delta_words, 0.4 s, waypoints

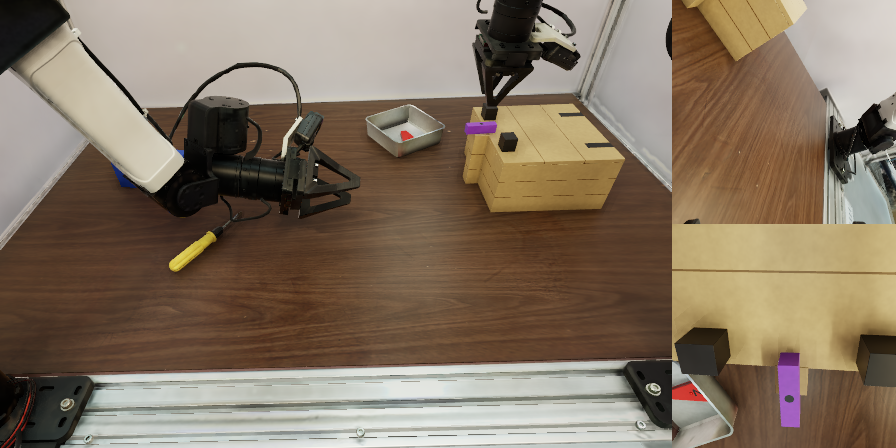R 229 284 622, -5 99 10, 2 10 -99, 29. L 2 359 478, 98 21 3, 19 -82 -54, 62. Camera 454, -2 66 75, 100 3 0

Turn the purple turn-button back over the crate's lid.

R right 0 tipaway 0 open 1 L right 0 tipaway 0 close 1
